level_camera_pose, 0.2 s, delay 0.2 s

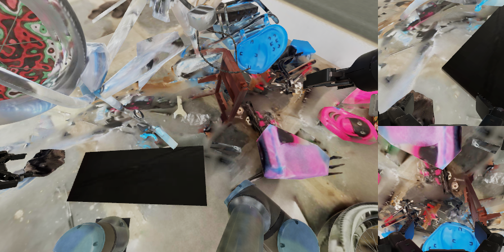R 351 332 300, 1 86 50, -100 1 0, 88. L -615 619 162, 46 78 42, 67 1 -74, 88. Camera 759, 0 88 47, 100 0 0
R588583325501586550400501500088 L346655290546578542567501426088

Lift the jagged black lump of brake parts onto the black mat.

L340657290547575546572496431088
